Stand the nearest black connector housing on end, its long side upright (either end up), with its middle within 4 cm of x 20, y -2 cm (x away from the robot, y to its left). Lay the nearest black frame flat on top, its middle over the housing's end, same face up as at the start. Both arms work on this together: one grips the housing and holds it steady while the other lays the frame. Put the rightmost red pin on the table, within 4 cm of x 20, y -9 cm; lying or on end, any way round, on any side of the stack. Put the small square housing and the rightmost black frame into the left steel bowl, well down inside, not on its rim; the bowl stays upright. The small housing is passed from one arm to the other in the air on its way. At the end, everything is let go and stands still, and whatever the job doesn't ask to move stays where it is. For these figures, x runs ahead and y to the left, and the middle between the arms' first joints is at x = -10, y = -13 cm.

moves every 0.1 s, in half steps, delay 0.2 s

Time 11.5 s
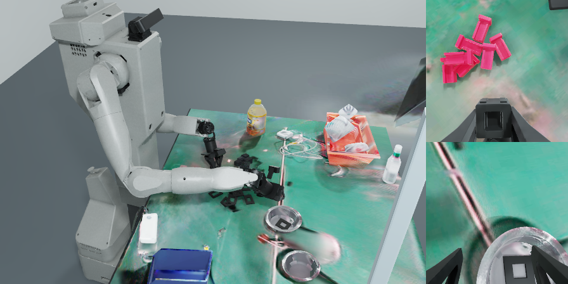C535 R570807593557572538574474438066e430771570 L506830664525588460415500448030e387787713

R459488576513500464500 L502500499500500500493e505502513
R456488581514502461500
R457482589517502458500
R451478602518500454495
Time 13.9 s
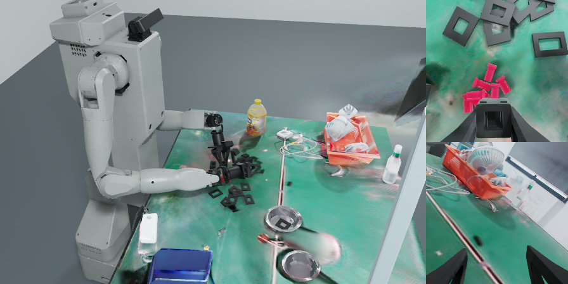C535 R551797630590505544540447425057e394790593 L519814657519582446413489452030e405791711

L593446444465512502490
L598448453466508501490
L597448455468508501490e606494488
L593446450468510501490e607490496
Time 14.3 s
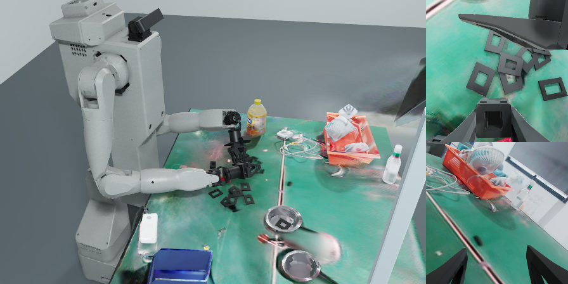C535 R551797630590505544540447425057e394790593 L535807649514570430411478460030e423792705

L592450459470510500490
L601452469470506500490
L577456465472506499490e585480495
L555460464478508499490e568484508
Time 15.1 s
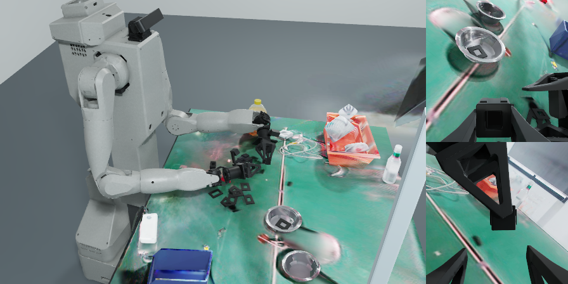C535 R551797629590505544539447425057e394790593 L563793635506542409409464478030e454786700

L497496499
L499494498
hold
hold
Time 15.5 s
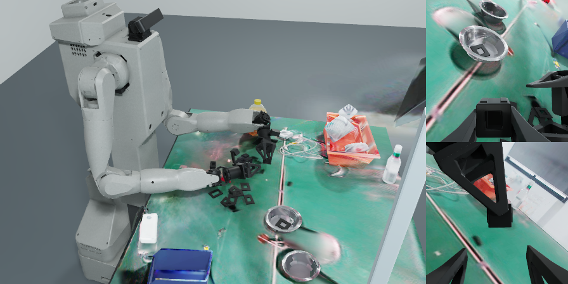C535 R551797629590505544539447425057e395790593 L564793636506542409409465477030e454786701

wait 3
R516496509
R534490518499498503500
R546484522
R549480525502498499500
R542488523
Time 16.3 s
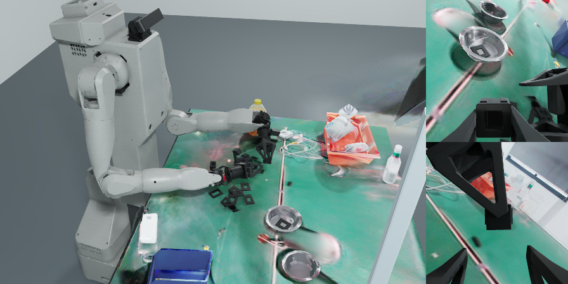C535 R555796630590506544540447426057e398789593 L564793636506542409409465477030e454786701

R535498522
R522500515
R512502511
R506498504500500500465
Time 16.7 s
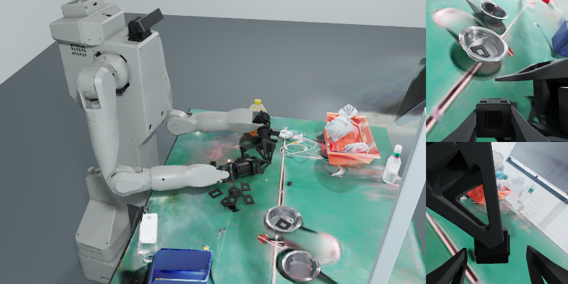C535 R562794634589505545541447425057e405789596 L564793636506542409409465477030e454786701

R503500501498500501465
R501500502500500500479
R502498499500500500493
R502498499500500500493
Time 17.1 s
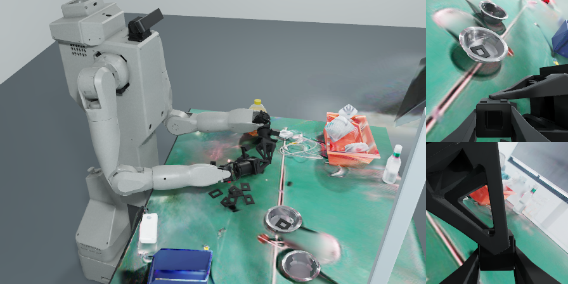C535 R563795635589506546541447426030e407789597 L564793636506542409409465478030e454786701

R502498499500500500493
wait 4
L498502501501500502517
L498502501501500502517
L500500500500500500513
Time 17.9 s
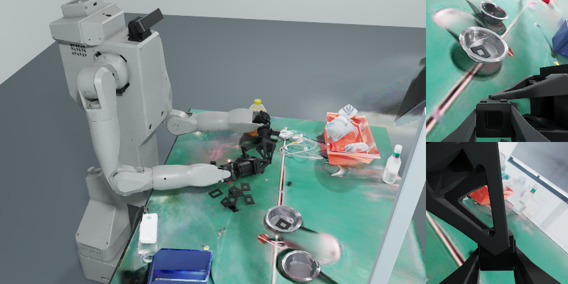C535 R563795635589506546541447426030e407789597 L564793636506542409409465477031e454786701

hold
hold
hold
hold
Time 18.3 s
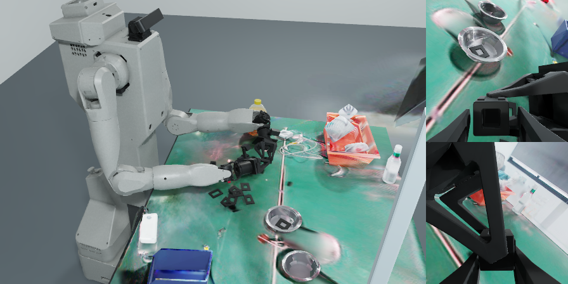C535 R563794635589506545541447426030e407789596 L563793636506542409409465478045e454786701

L501480521502500499500
L502458542
R508512461496502518490 L459488557523510494500
R516524424492506539490 L415530566543518489500e470520631
R524526381488508555490 L386562568553522488506e455518654
R532516351485510560490 L376578575557522488506e450510658
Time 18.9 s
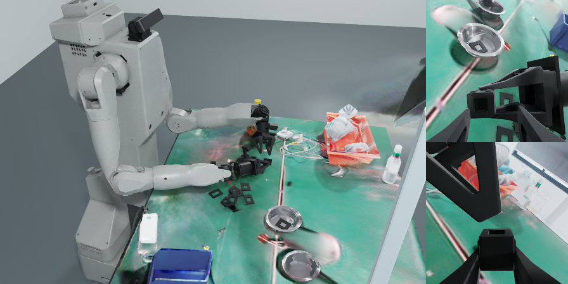C535 R563798634588516546547451427030e408788595 L559788642504549413407470479045e453787708

R534512355485510558490 L370578582563524486507e451498661
R533514372487510553490 L363572580563526486505e457488661
R521506422492506532490 L404550559543518491500e472488614
R519508434494504530490 L400552561543518489500e474480613
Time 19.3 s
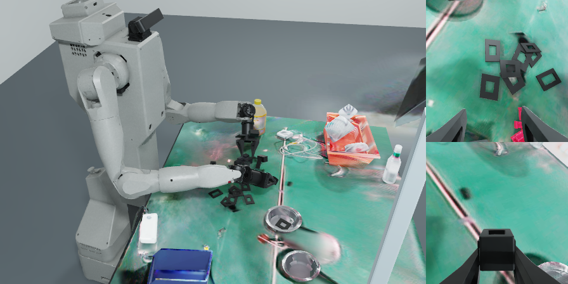C535 R568805604572559536561471426030e420781581 L536801653497577436403484484054e445789735

R512522426493502541490 L397556564547520488500
R516528407491506546490 L390558566551522488506
R528506393489508540490 L390556568553520488506
R530498394489508536490 L412544558545516488505
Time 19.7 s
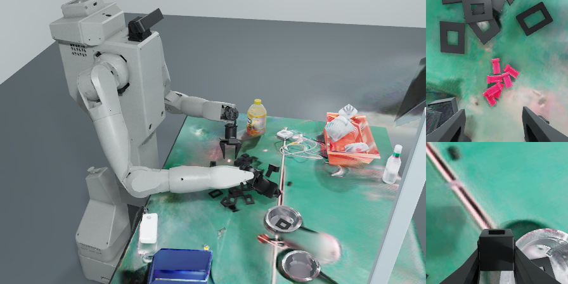C535 R569811595556576534566484427030e431773575 L518811661497592460400493493055e441786752

R525502408490506537490 L432532543532514493500
R518504432492504531490 L464516517514506497500
R517500445493504524490 L489504506e474510488
R513496476497502510490 L507496502e484510484
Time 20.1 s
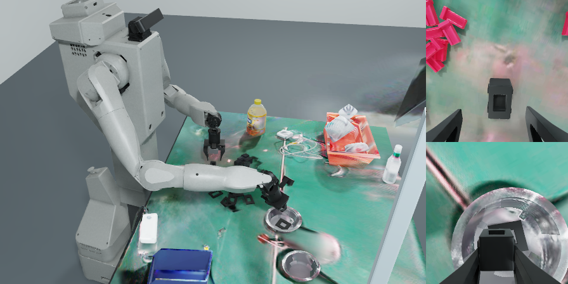C535 R573813576535590526566496425030e445761568 L500820671499599487400499503060e437782763

R508494499 L502498495
R501502508 L492500494
R498504507
R500502506
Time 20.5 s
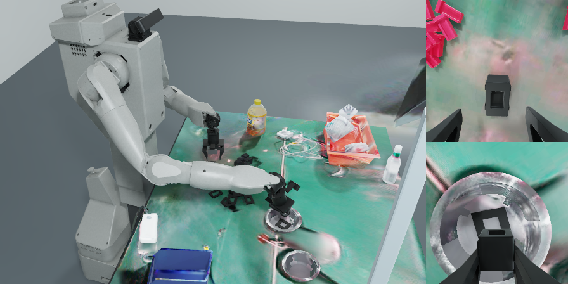C535 R575812570529593523564499423030e451755568 L501820672500599488400501503060e434783762

R499502504
hold
hold
hold
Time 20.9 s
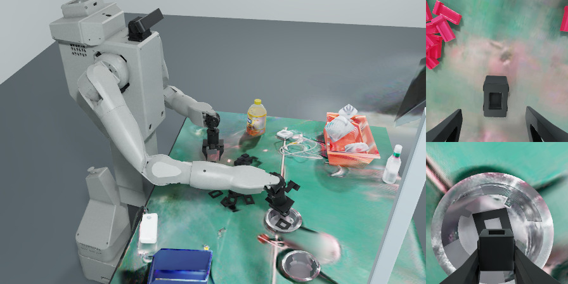C535 R575813571529593524564499424030e451755568 L500820672500599488400500503060e435783762

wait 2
R501522502 L499520498506504500500
R499542504 L497538492513506500500
R498558505 L500542494511506500500
R496560506 L506534498506502500500e472518461
R498548505 L506528500e453522457
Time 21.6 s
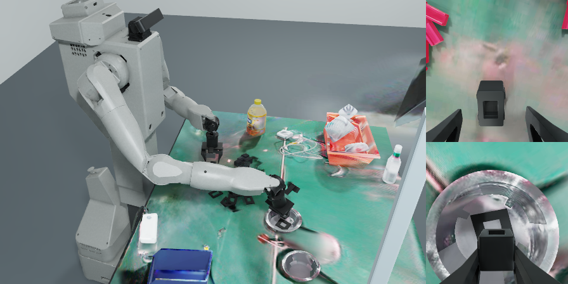C535 R575819571529593523565499424030e452756570 L499826671498600494400499507060e434784760

R499534504 L497530491
R501522504 L480528490
R503516501 L494516500e468510475
R502508499 L503506503499500498461e476508479
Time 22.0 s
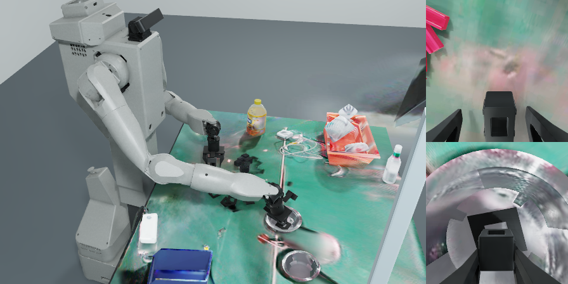C535 R574827572528593523565499424030e453757574 L500830670500600495400500507060e430787754

L500502494497498499461
L489504493499500503476
L496504501501500502492
L498502501501500502492
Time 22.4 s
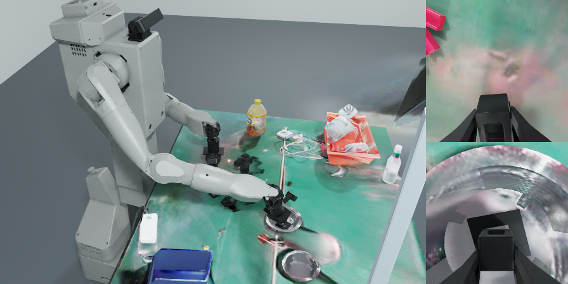C535 R574829572528593523565500424030e453757575 L501831670501600494400501507031e427788752

L501502502500498500492
R500500500500500500514
R500500500501500502512
R500500500501500502509
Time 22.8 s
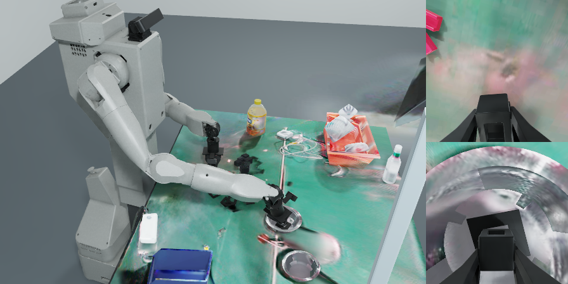C535 R574829572528593524565500424031e453757575 L501831670500600494400501507031e427788752

hold
R501498502
hold
R501470502
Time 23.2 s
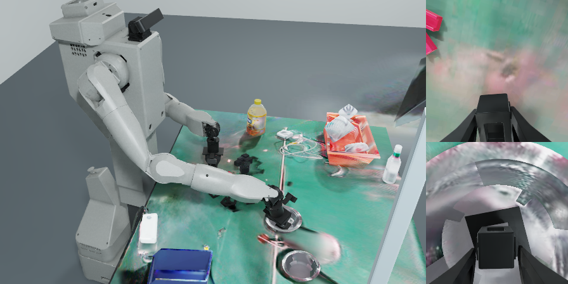C535 R574830572528593523564500423041e453757574 L501831670500600494400501507031e427788752

R501442502
R486428509501502497500 Le479508478
R467432508 Le472510469
R433472526501502496505 L497502497
R408516541503504497505 L493502492
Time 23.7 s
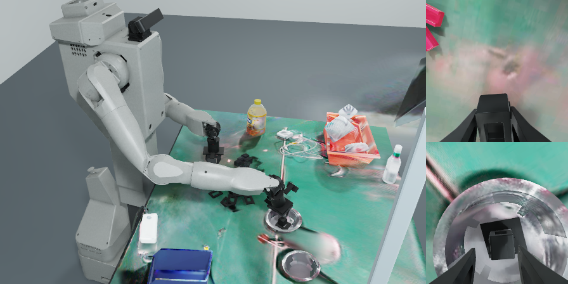C535 R574814577530592525565500424041e448759571 L502831672501600495400501505031e425788751

R391540558506504498507e386576500 L496500495
R383542566506502498505e383576511 Le477508472
R386530568505502496506e381570517 Le473508465
R383524571504504494500e378564520 L495502498
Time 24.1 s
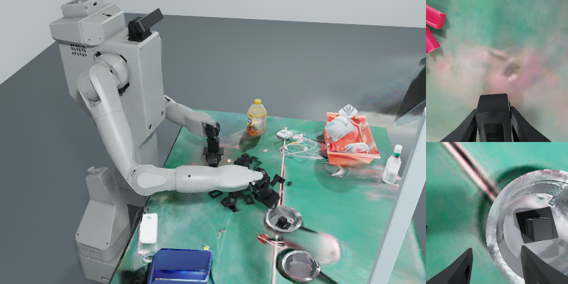C535 R560815585533590527564500423048e434767567 L501831671501600494400501506031e423789748

R380524570504504494506e373560526 L497502497
R375526574504504494500e370558533
R369530580505504496506e364554542 Le482506474
R366530583505504496500e360550549 Le479506469
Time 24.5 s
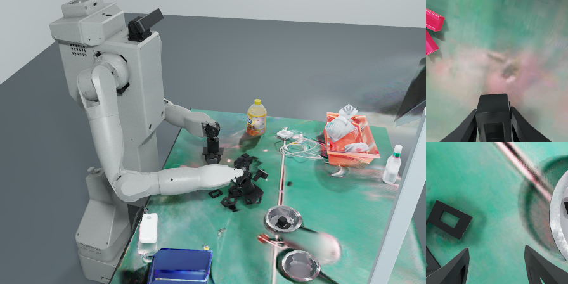C535 R543817597538587530562499422055e414778572 L501831670501600494400501506031e419790744

R367526585507504495506e359546556
R365526588506506494500e355540564
R364524590506506494506e351534571
R361524598508504493500e348528581 Le486504479
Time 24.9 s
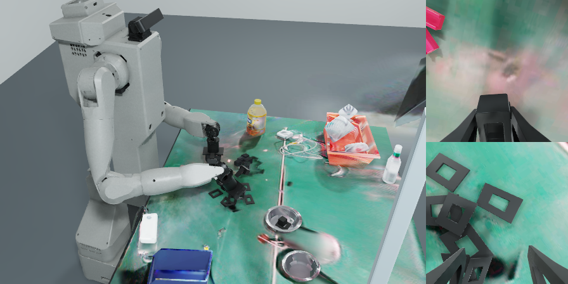C535 R528820607541586531561499421061e398784577 L501831670501600494400501506031e417790741

R372522588509504495500e360520579 Le484504478
R387518576507504495500e376512575
R421514551e413506554
R452510532e450502532
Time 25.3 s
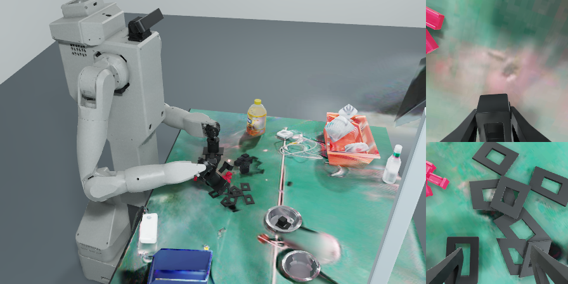C535 R509823620545583533559500419065e379788587 L501831671501600494400501506031e415791739

R481506511
R502498495
R506498492
hold
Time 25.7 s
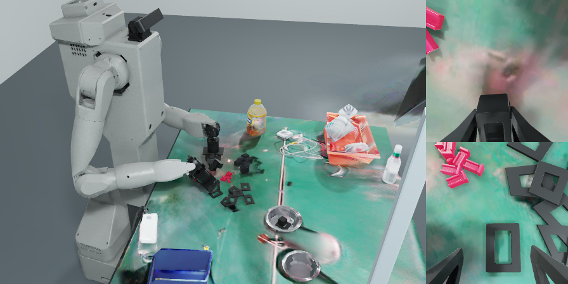C535 R503824624545582534559501419065e371789592 L501831671501600494400501506031e415791739

hold
hold
R502524499 L497474499478498499490
R504548501500502500500 L497446497457494498490
R503554501 L487448498443490495490
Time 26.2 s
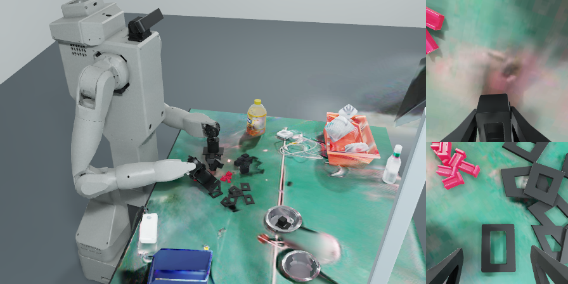C535 R503824624546582534559500419065e371789593 L501830670500600492400501506031e414791739

R499546504 L482460491438488492490
R497528503e496506535 L468478486433488496490e389476486
R499514503e496506535 L462488488434488498490e392472481
R498510507501502502469 L466492495435488495490
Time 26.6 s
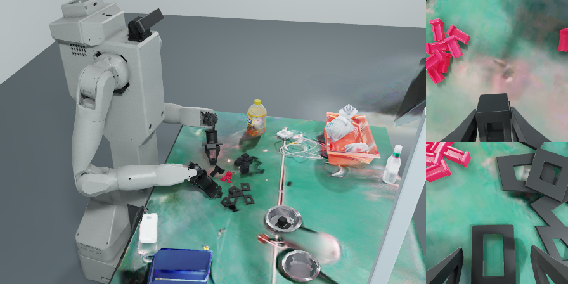C535 R505832623547582533559499419065e371790596 L498822669506585447400505497030e396788737

R494508508501500502469 L472494499435486495490
R496508501501502502482 L471492491434486498490e436476480
R496508499499502503492e497502522 L471492489435488497490e452478496
R494508502499500503492e497504527 L477502502439488494490
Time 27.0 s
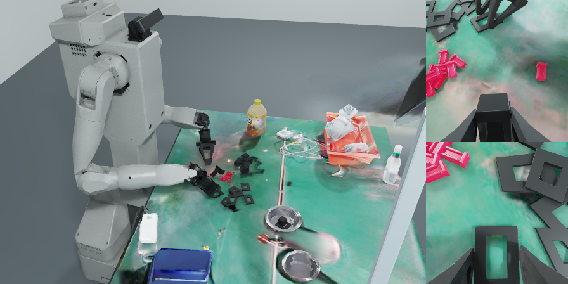C535 R505832624547582533558500419043e371790600 L493821668513555418401505488030e380783733

R495508504501502502492 L480510505440488493490
R496506501 L488522496463490496490e497498510
R497506499 L495528491487498498490e512502534
R496506499 L504518505
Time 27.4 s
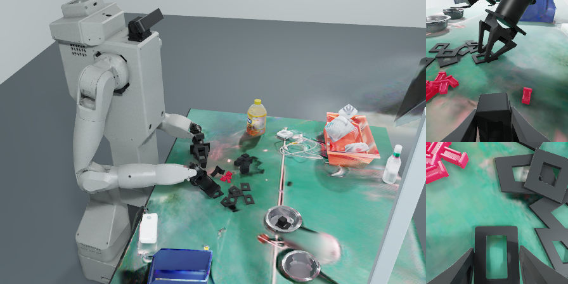C535 R505832624547582533557500418043e371791603 L486823667522512403403498477030e374780732

R497506499e497504533 L518508515
R497504499e498504530 L512504504
R497506503 L507504502e506500511
R496504501 L506502500e504500511
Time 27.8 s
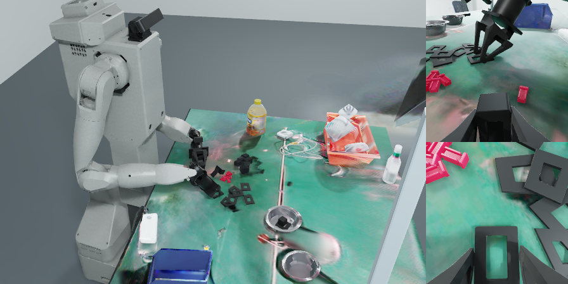C535 R505832624547582533557500418043e371791604 L487825667520511403402500479030e375780736

R496504499 L504500501
R496504499 L503500503
R497502499 L503500503
R497504499
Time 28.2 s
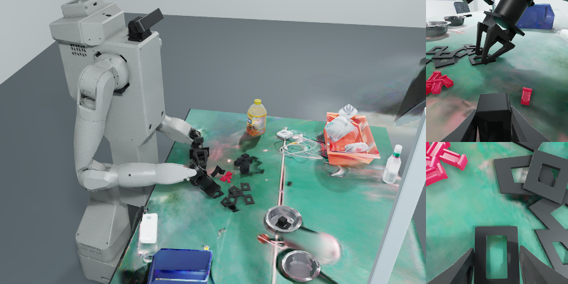C535 R505832624548581533557500418043e371791606 L488825666521511403402500479030e376781737

R497504499
R497502499
R497504499
R497470499 L503500501500500500516
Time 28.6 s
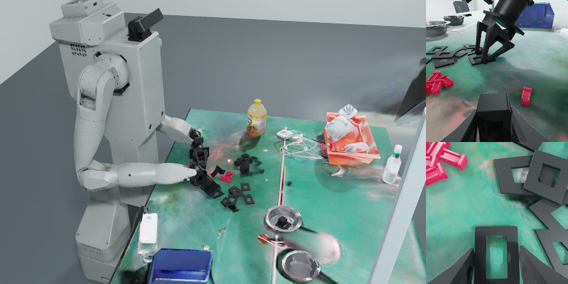C535 R505832624548581533557500418043e371791606 L487825666521511403402501479030e376781737

R496436499 L503500501500500500516
R481416519499488498490 L499508504514498504512
R474408535500478494490e489496481 L498514505525498506500e494492530
R450432558501468496490e476494485 L496514506530500506500e496490535
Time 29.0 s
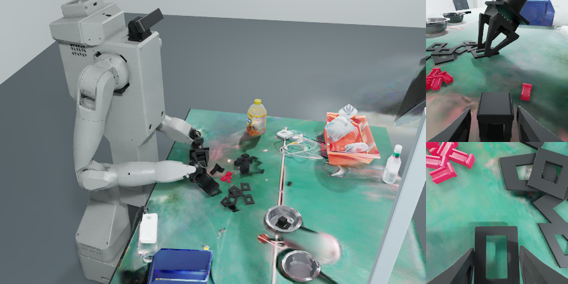C535 R503828625545583533558502418043e370791605 L488827667521515403402500479044e376780737

R439452574500464494490 L493516509530504506500
R421466589501458497490 L498510505518502502500
R419470582499458498490 L501500497
R444476569499466496490e481496500 L498498494
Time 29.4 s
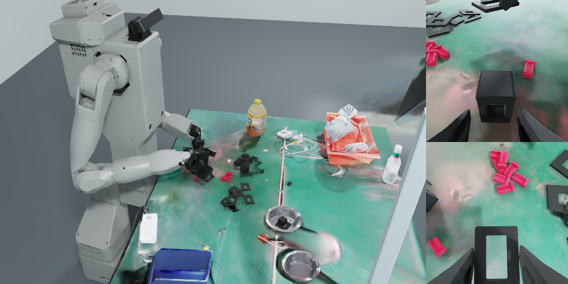C535 R492817639537582543575501433043e366790600 L487831670520536409402500479044e375779742

R461484569501472496490e492502524 L498496494
R496496567502486495490 L501494496497500499478
R513510561503492497490 L500494494497500499478
R520506527 L500494494497500499489
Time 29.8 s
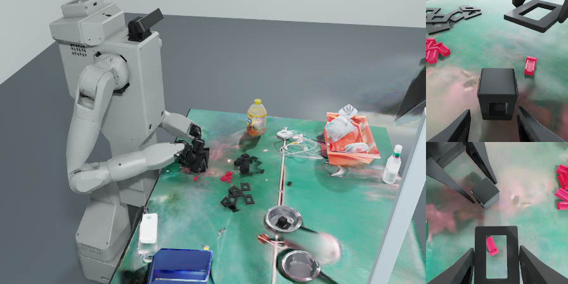C535 R480816653527583549587501451043e362788599 L487832670520537409402500479039e375779743

R518490504e507506527 L499496496497500499494
R516480497e503504520 L499498498498500501494
R513482500 L499498498498498501494
R505484507 L499500498500500500504
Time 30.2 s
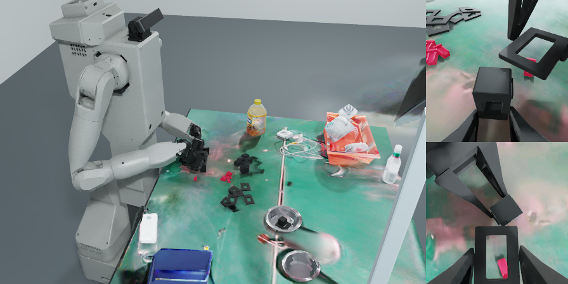C535 R481819657526583549588501452043e363789603 L487831669520536409402501479029e375779743

R506486504
R507488502
R504494501
R502496499
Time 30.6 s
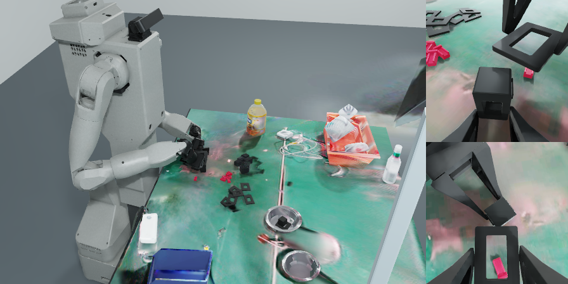C535 R481818659526583550588501453043e363790604 L487831669520536409402500479029e375779742

hold
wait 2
R512500515
R521502531
R528504539
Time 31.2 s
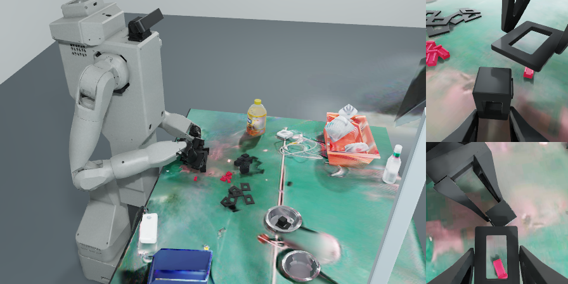C535 R481817659526582550588500453043e364790605 L487831669520536409402500479029e375779742

R530504538e524508562
R524510526e512506564
R516510526
R501510515e501500510 Le499500498
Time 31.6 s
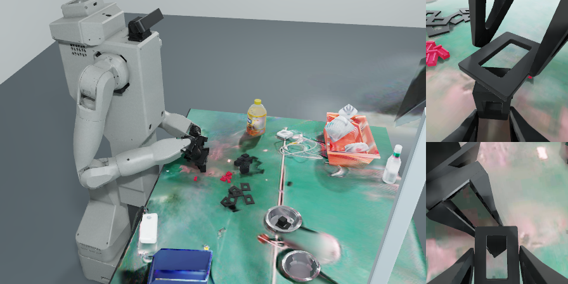C535 R487818665527582550589500454043e368791611 L487831669520536409402500479029e375779742

R500512500
R501510496
R499508496
R497506497
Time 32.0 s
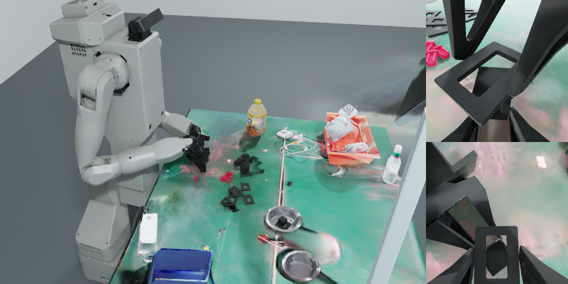C535 R488819668527582551588500453043e369791616 L487831669520536409402500479029e375779742

R499506496
R499506496
R499504496
hold
hold
